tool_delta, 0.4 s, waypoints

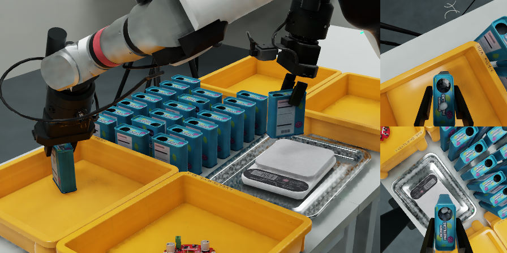R 215 494 1272, -36 93 -11, -30 0 95, 34. L -274 575 1189, -29 77 57, 89 0 45, 34. Camera 668, 0 41 91, 100 0 0

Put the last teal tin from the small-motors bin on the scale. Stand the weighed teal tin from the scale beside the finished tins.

R499500500500500501492 L521498475500500500492
